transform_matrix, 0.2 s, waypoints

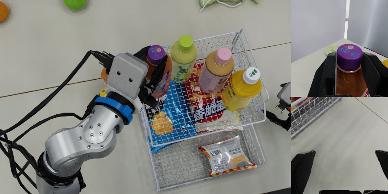R 316 -343 62, 66 34 -67, 60 -77 21, 82. L 344 -16 412, 71 -70 -12, -70 -71 0, 28. Camera 90 60 942, 33 -7 -94, -22 -98 0
right matrix: 0.448 0.599 0.664 0.316 0.536 -0.774 0.337 -0.343 0.715 0.205 -0.668 0.062; gripper: 0.082
left matrix: 0.085 -0.703 0.706 0.344 -0.088 -0.712 -0.697 -0.016 0.992 -0.003 -0.122 0.412; gripper: 0.028

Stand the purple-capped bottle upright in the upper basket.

right matrix: 0.448 0.599 0.664 0.316 0.536 -0.774 0.337 -0.343 0.716 0.205 -0.668 0.062
left matrix: 0.098 -0.684 0.723 0.331 -0.092 -0.729 -0.678 -0.074 0.991 0.000 -0.134 0.372; gripper: 0.000
